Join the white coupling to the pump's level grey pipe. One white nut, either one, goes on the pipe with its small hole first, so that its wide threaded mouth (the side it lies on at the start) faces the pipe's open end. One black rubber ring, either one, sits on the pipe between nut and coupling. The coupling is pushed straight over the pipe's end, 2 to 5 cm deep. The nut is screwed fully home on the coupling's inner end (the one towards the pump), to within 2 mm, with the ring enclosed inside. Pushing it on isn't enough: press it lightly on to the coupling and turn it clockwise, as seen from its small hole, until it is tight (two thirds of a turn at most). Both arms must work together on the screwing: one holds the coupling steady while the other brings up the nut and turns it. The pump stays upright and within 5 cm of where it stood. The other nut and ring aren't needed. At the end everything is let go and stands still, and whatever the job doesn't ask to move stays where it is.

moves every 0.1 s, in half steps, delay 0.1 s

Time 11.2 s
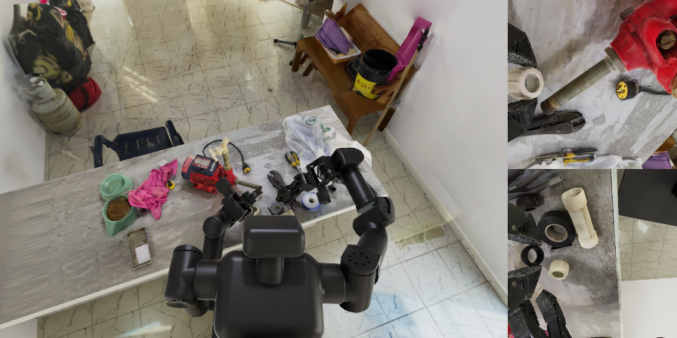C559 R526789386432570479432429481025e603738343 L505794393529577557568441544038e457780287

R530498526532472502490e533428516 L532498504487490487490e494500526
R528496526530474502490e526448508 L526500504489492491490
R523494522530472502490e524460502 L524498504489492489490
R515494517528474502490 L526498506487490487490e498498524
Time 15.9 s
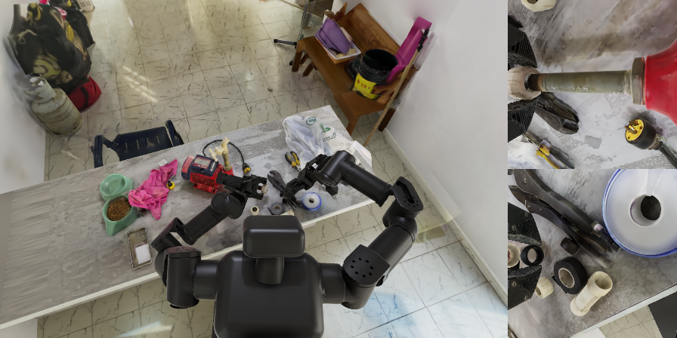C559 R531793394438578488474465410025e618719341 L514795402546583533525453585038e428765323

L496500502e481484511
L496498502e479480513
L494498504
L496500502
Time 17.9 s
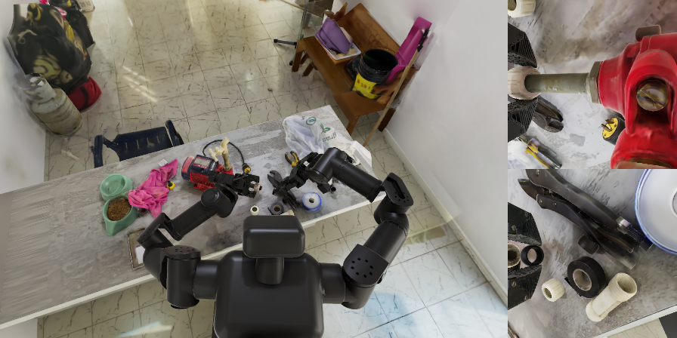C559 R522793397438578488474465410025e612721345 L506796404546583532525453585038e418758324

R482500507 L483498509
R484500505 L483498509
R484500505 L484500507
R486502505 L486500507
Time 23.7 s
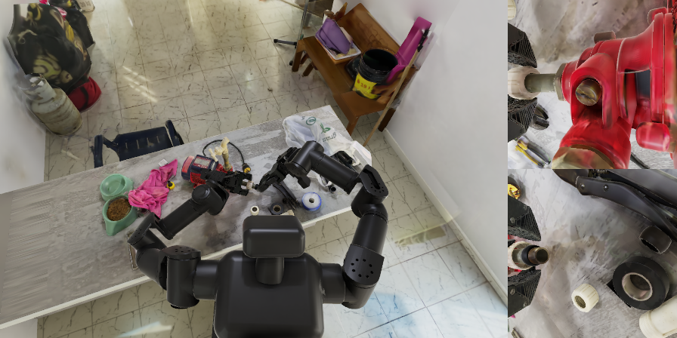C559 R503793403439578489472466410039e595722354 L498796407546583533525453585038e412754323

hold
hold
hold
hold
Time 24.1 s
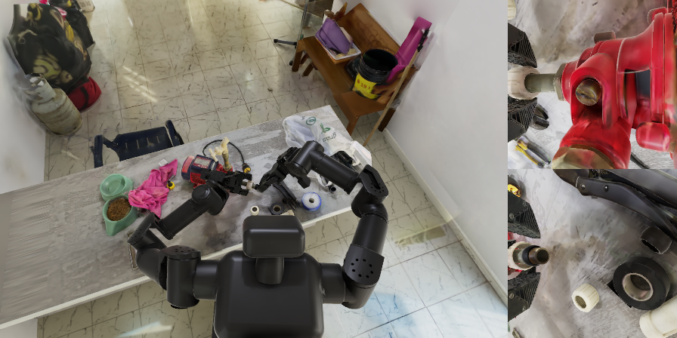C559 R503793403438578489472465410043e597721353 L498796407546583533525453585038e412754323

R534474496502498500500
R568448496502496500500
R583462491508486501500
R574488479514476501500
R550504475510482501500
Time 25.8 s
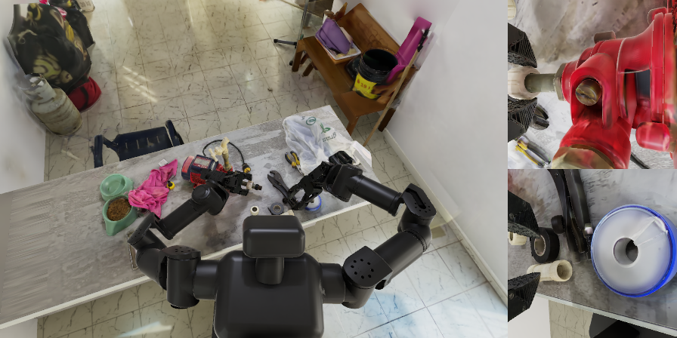C559 R539795382446581477534496406043e626717333 L498795407546583533525453585038e412754323

R519508487504492500500
R515508487502492500500
R513508489502494500500
R511506493502494500500
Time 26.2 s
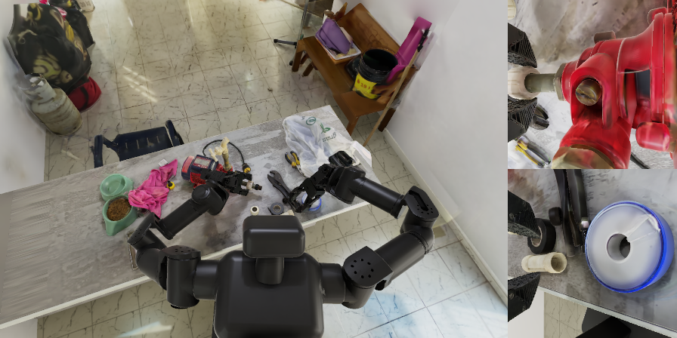C559 R541796379447582476539499408043e628717331 L498795407546583533525453585038e412754323

R511506493502494500500
R511506493502496498500
R512506493502496498500
R506502494
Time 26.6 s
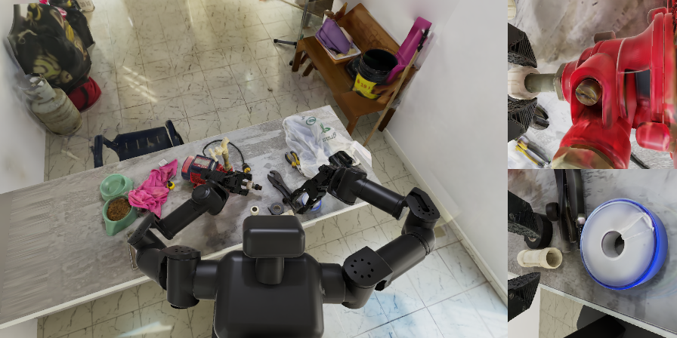C559 R543797378448582476542500409043e628717330 L498795407546583533525453585038e412754323

R504502498
R504502498
R504502498
R504502498
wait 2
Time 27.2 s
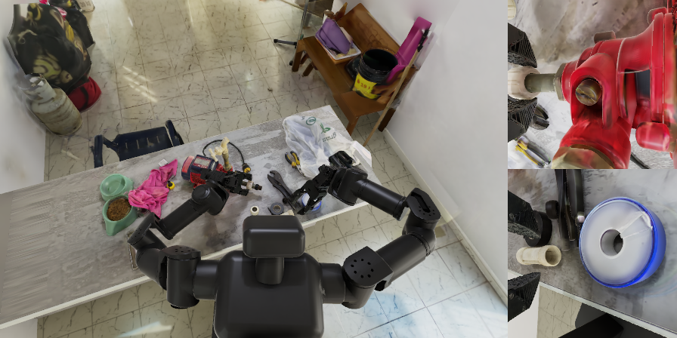C559 R543797378448582476543500410043e629717330 L498795407546583533525453585038e412754323

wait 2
R492514495500500500496
R484524493
R483526491
R484520493
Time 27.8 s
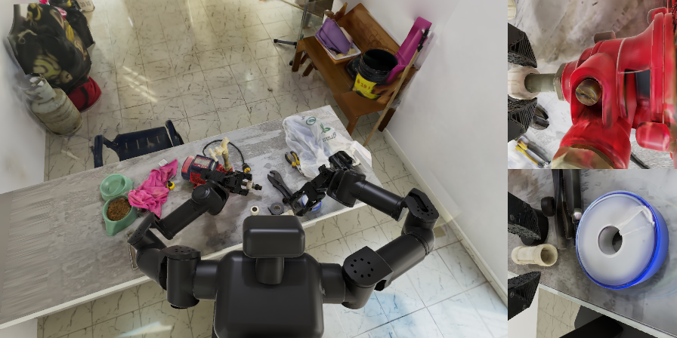C559 R542800377448582476543500410041e628718330 L498795407546583533525453585038e412754323

R488516495
R490514495
R492512497
R492510497
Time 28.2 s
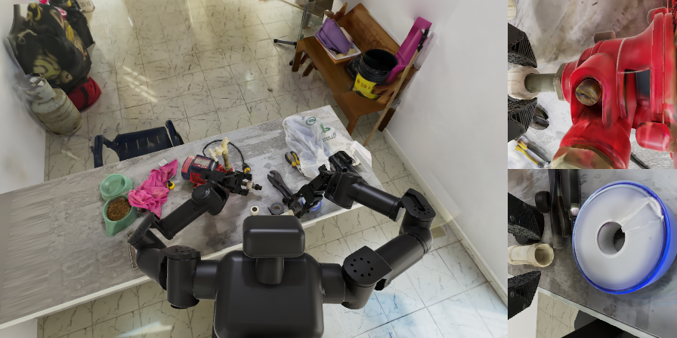C559 R540804376448582476543500410040e627719331 L498795407546583533525453585038e412754323

R492510497
R492510497
R494508498
R496504500500500500460
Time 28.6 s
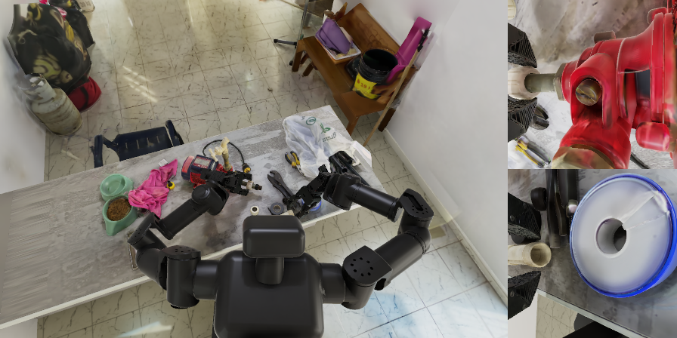C559 R539805375448582476543500410040e626720332 L498795407546583533525453585038e412754323

R498502502500500500460
R498502502500500500470
R498500500500500500470
R498500500500500500470
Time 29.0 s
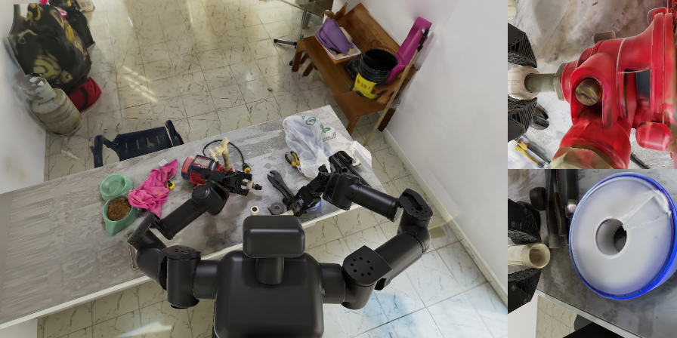C559 R538806376448582476543500410031e627720332 L498795407546583533525453585038e412754323

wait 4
R496470506498506500490
R493442510498510500490
R488434523498518502490
R486444529496528502490
R486464529494530500490
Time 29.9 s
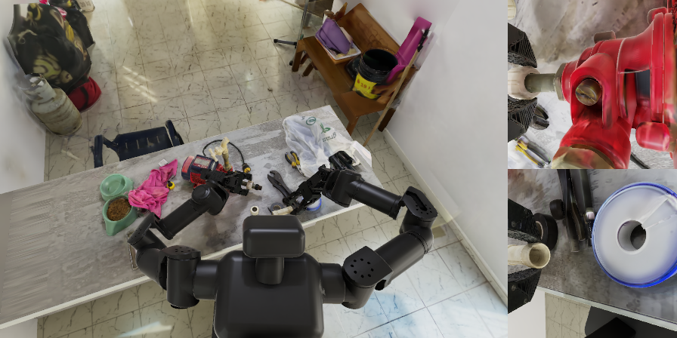C559 R536796379445581480529496404031e627717332 L498795407546583533525453585038e412754323

R484476529494530500490
R482486529494532502490
R480488527494530502490
R482494525494530500490
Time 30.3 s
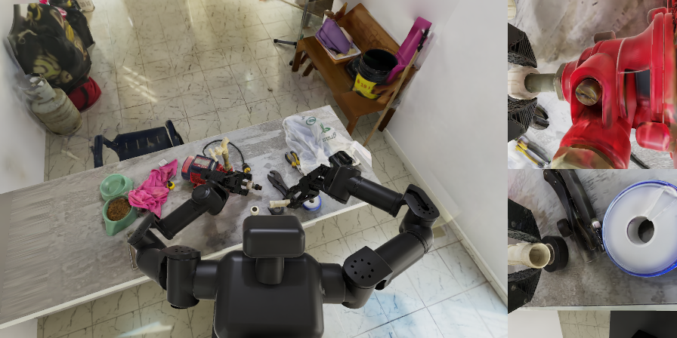C559 R534793385442581489505490401031e627716333 L498795407546583533525453585038e412754323

R480494527494530502490
R480496527492530501490
R482498529492530501490
R485496517496518502490
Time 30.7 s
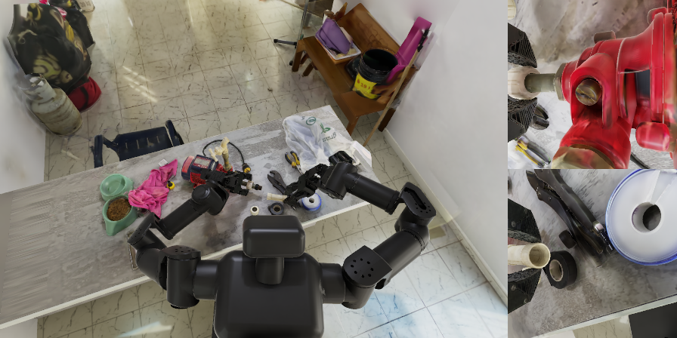C559 R530793390441580499482485403031e624717335 L498795407546583533525453585038e412754323

R489498513498508500490
R489500517500506500490
R487498517500506502490
R489498511498506502490
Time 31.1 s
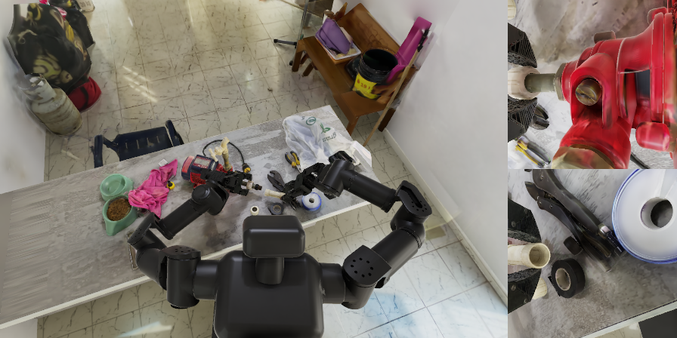C559 R528794393441580501477484404031e622719337 L498795407546583533525453585038e412754323

R491500511
R491498511500504500490
R493498512
R491498511500504502490
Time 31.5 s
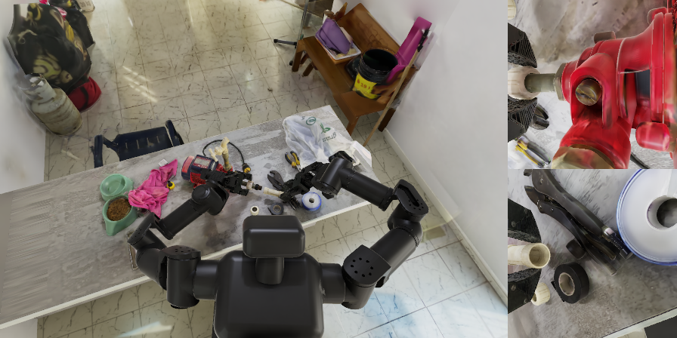C559 R527794395441581502474483405031e621719338 L498795407546583533525453585038e412754323

R493498510
R496498504
R498496502
R500496502
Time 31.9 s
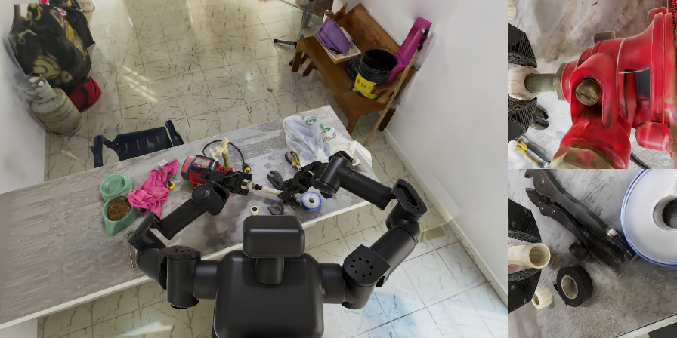C559 R526794396440580503473483405031e620720339 L498795407546583533525453585038e412754323

R500496502
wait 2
R498498502500500498490
R496496502
R492496503
R490498503
R490500503
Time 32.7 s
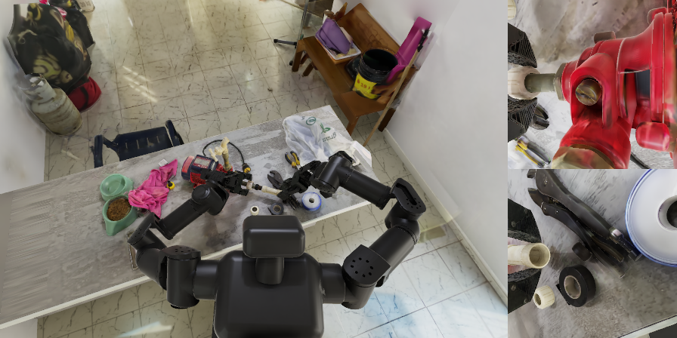C559 R525794396441581503473483405031e619720340 L498795407546583533525453585038e412754323

R490500503
R492500503
R492500503
R490500503
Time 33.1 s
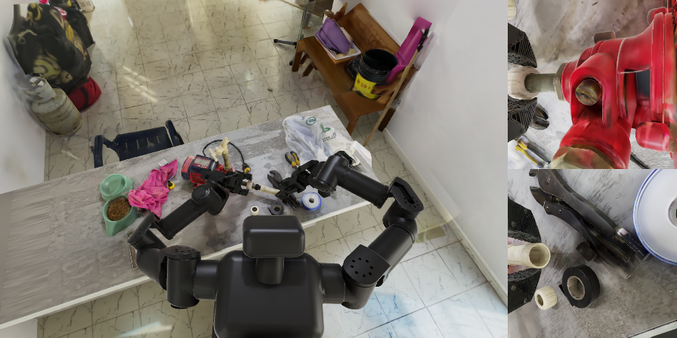C559 R523794397441581503473483405031e618720341 L498795407546583533525453585038e412754323

R490500503
R490498503
R490500503
R490500503
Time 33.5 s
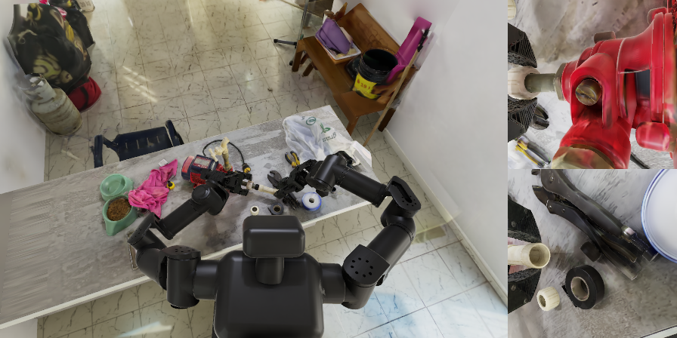C559 R521794397441581503473483405031e616720342 L498795407546583533525453585038e412754323

R492500501
R492500503
R490500503
R490500503
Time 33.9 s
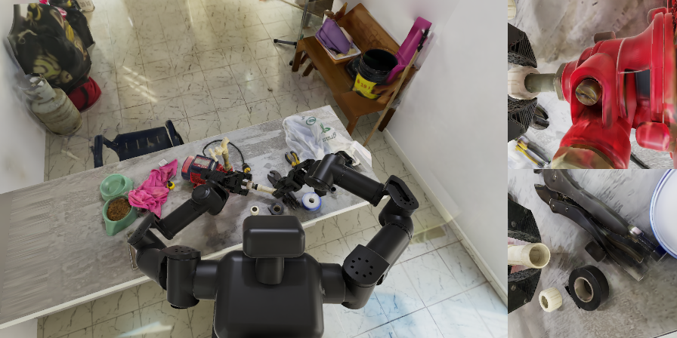C559 R520794398441581503473483405031e615720343 L498795407546583533525453585038e412754323

R490498503
R490500503
R490500503
R490500503
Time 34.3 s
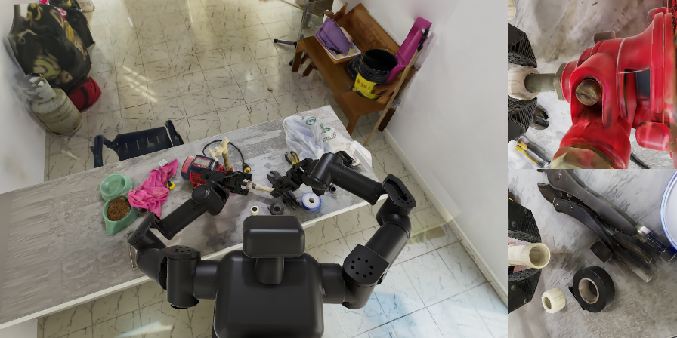C559 R518794398441581503473483405031e614721344 L498795407546583533525453585038e412754323

R490500503
R492500503
R496500502
hold
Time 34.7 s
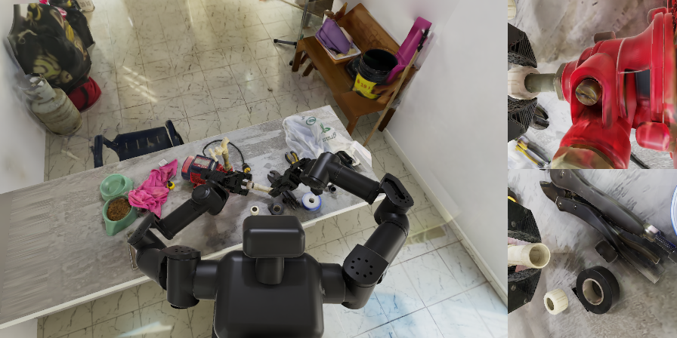C559 R516794399441581503473483405031e612721345 L498795407546583533525453585038e412754323

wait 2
L502500500
L504500500500502500490
L506500498
L508500497
L508502497
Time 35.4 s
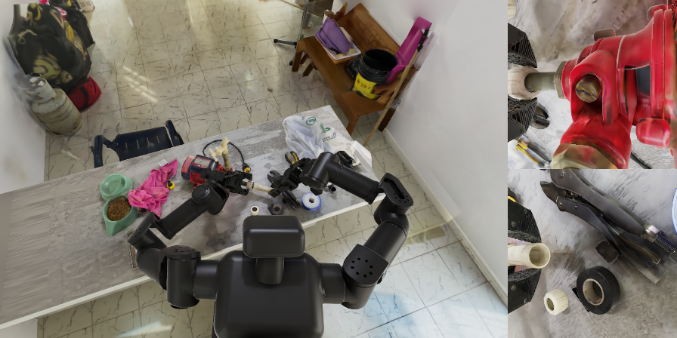C559 R516794399441581503473483405031e612721345 L498795407546583533525453584038e412754323

L508502497
L508502497
L506502496
L506500496
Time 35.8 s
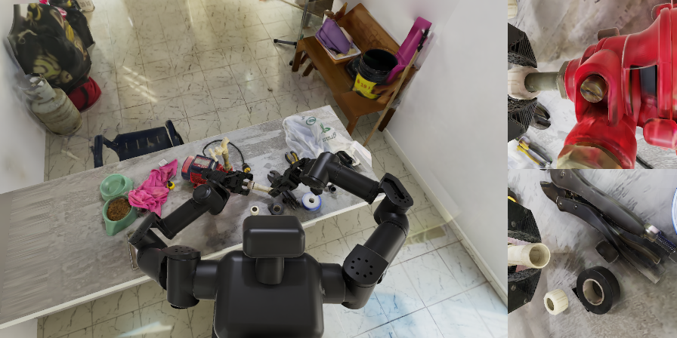C559 R516794399441581503473483405031e612721345 L499795407546583532525453584038e413754323

L508500497
L510502497
L510500495
L508500497
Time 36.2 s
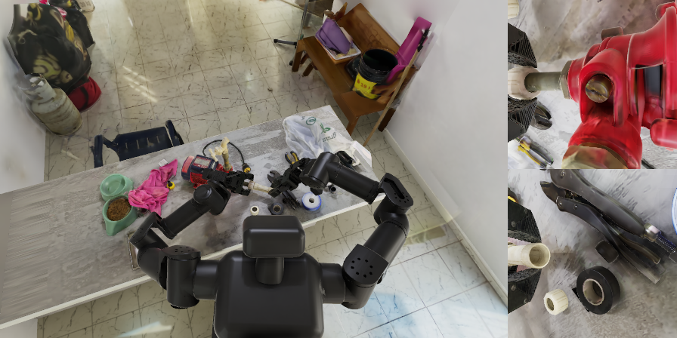C559 R516794399441581503472483405031e612721345 L500795407546583533525453585038e413754323

L508502497
L508502497
L506500496
L506500496
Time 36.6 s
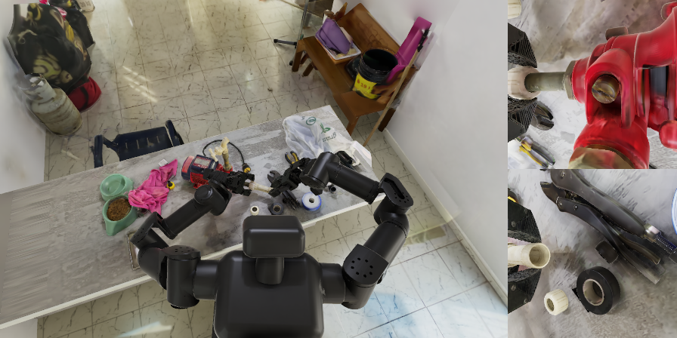C559 R516794399441581503472483405031e612721345 L500795406546583532525453584038e414755324

L508500497
L510500497
L508500497
L504502498
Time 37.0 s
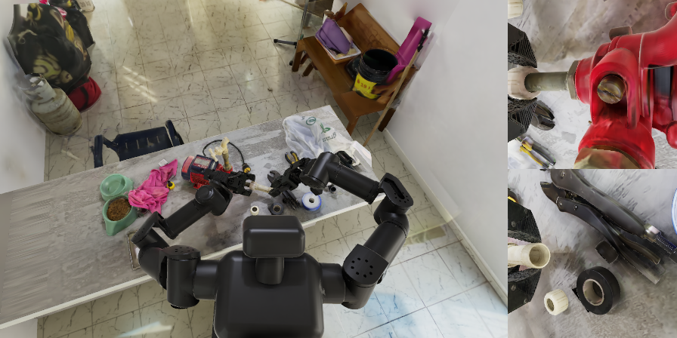C559 R516794399441581503472483405031e612721345 L501795406546583532525453585038e413755323

L504500498
L504500498
L504500498
L504500498
L504500498
L504500498
L504500498
L506500498512502495490
L508498501525502492490
R496498498 L504498496529500490490
R496498498 L504498496531500488490
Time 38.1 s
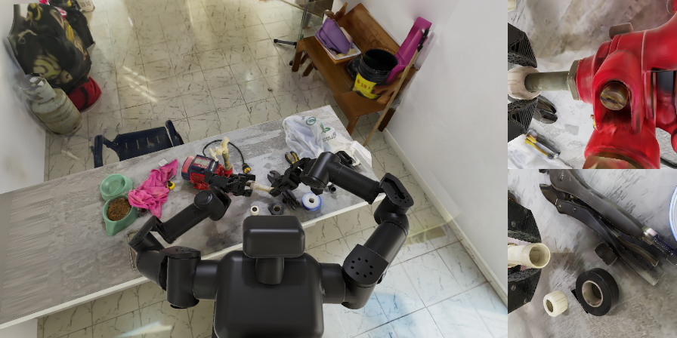C559 R517794400442581503472484405031e612721345 L502795407549575544523440577038e411756318

R496498496 L504498496531502490490
R494498496 L502498494529502490490
R494498496 L502498494529502490490
R494498496 L502498496529502490490
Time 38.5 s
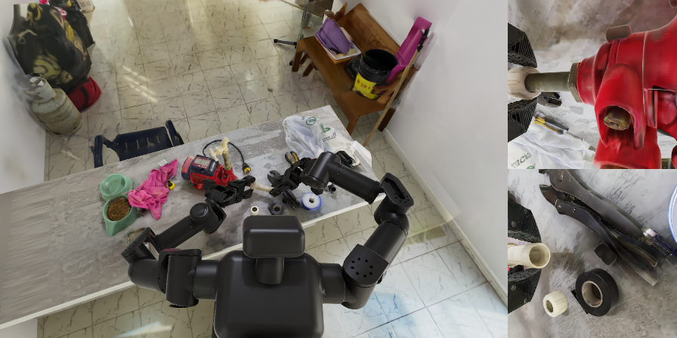C559 R517794400442581503472484405031e612721345 L502795408554561558519424562038e407757309

R494498496 L502498496529500490490e493510455
R494498496 L502498496529500490490e499512458
R494500496 L502500494514500495490
R494500496 L502502494
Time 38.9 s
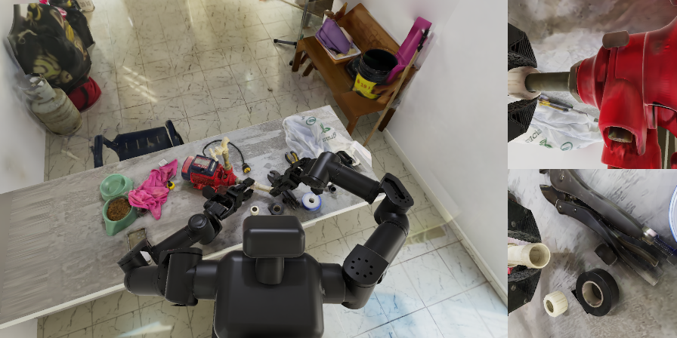C559 R517794400442581503472483405031e612721345 L502794408557544569513412545038e405758302

R494498498 L502500496
R496498498 L502500496
R496498498 L502500496
R496498498 L502500496
R496498498 L502500496
R496498498 L502500496
R496498498 L500500498
R496498498 L498500500
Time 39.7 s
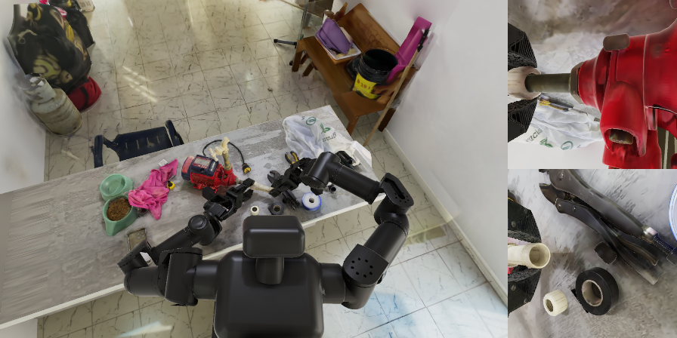C559 R517794399441581503472483405031e612721345 L502794408557544570513412545038e405758301

R496498498 L498500500
L496500500500502500506
L494500502
L492500501
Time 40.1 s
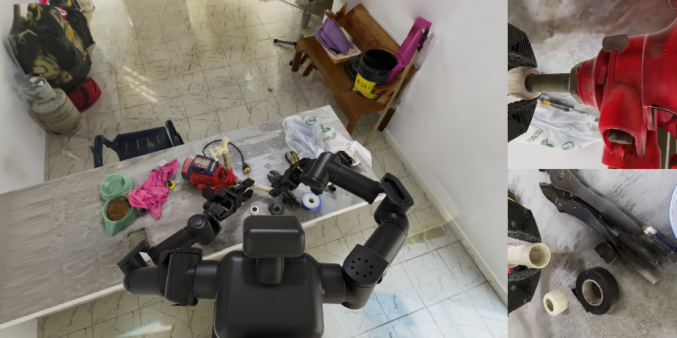C559 R517794399441581503472483405031e612721345 L502794407558544569513412545038e404758301

L492500503500500500526
L494500504500498500526
L489500507502498500520
L489500507502498502508
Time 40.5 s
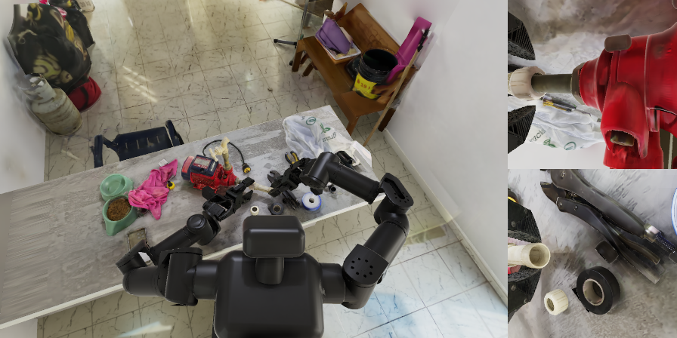C559 R516794399441581503472483405031e612721345 L503794407559544568513412545059e404757301

L488502507
L491500507
L496498504
L496498504
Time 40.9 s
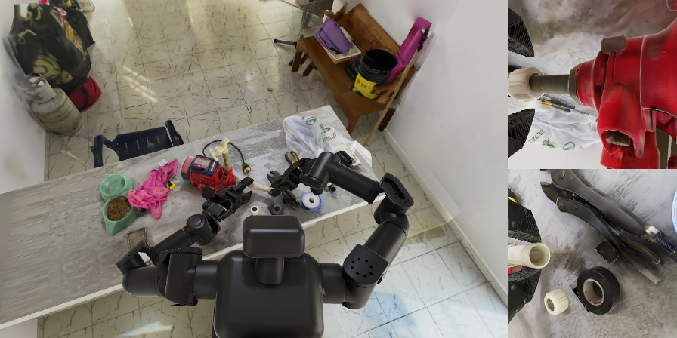C559 R516794399441581503472483405031e612721345 L502794407558544569514412545064e404757301

L498500502489494507500
L500502500477488513500
L512494495475490512500
L515496491473492514500
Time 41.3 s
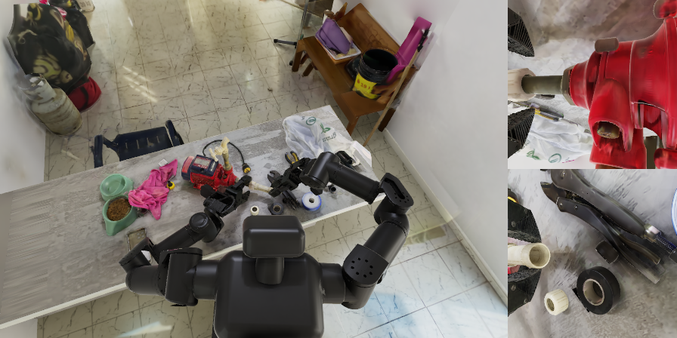C559 R516794399441581503472483405031e612721345 L499795408548558566517420558064e408759305

L514496495475490516500
L516494495477492517500
L516496493475494518500
L510498497475492518500
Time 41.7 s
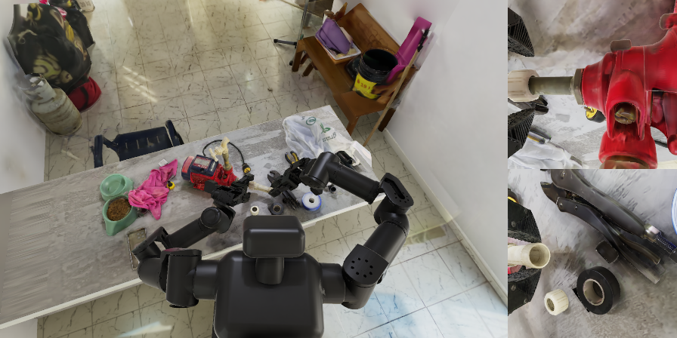C559 R516794399441581503472483405031e612721345 L499796406534576555522437574064e416761316

L512496499477494519500
L512500499477494521500
L510498499476494523500
L510500499474496522500
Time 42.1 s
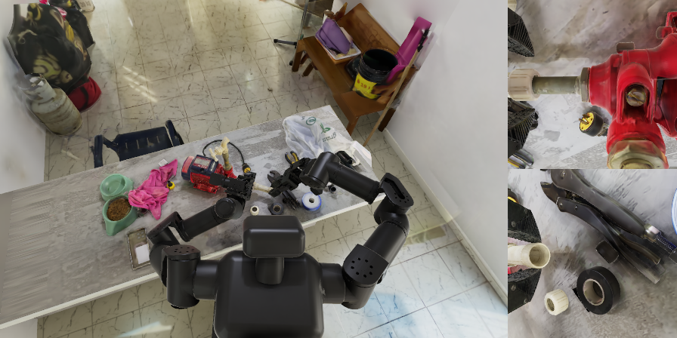C559 R516794399441581503472483405031e612721345 L500796405518590541525456586064e425755332

L506498500476498523500e510378617
L491490509480498527500
L491490511480498527500
L496494506478498527500
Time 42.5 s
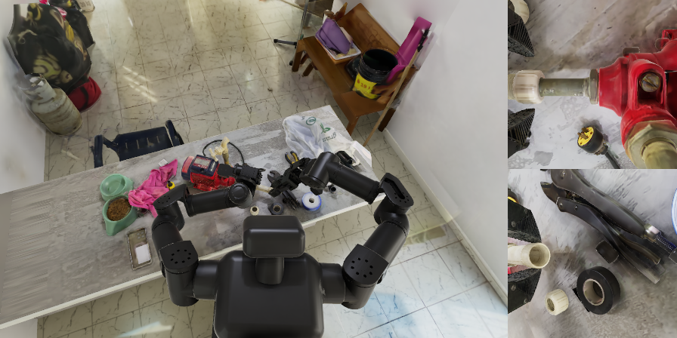C559 R516794399441581503472483405031e612721345 L501797404503598522527478594064e431737349

L496492506478500525500
L494494506477502521500
L494496506475502516500
L494498504475500512500
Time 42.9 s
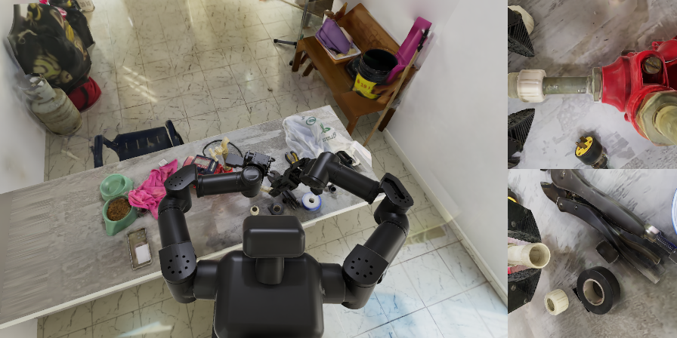C559 R516794399441581503472483405031e612721345 L501796403490600502529501596064e441722358

L494498504473500512494
L492498501471500512494
L491496507487500509495
L494500506496500506500
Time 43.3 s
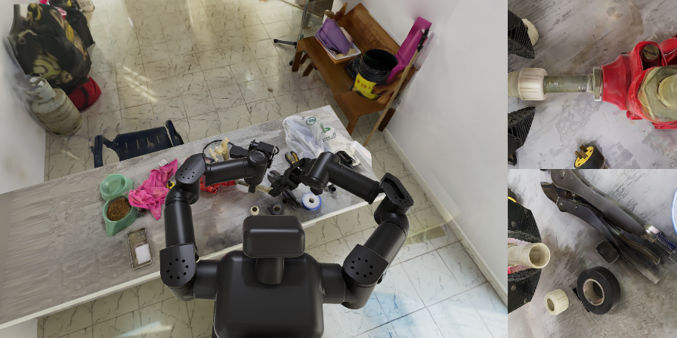C559 R516794399441581503472483405031e612721345 L500795404485598487528517594059e448715361

L496504498496502504500
L496504496
L496502496
L496502496
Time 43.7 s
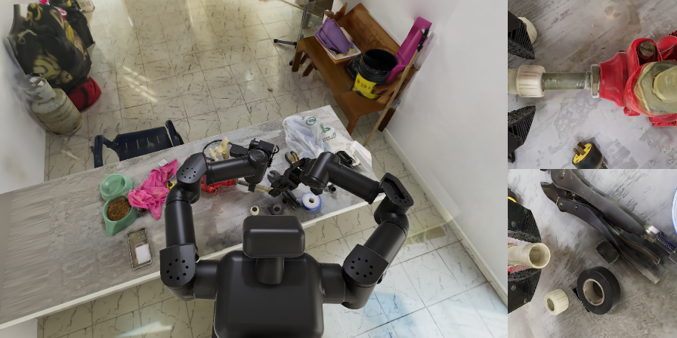C559 R516794399441581503472483405031e612721345 L500796404485598487529517594058e449714361

hold
hold
hold
hold
L496500500500500500486
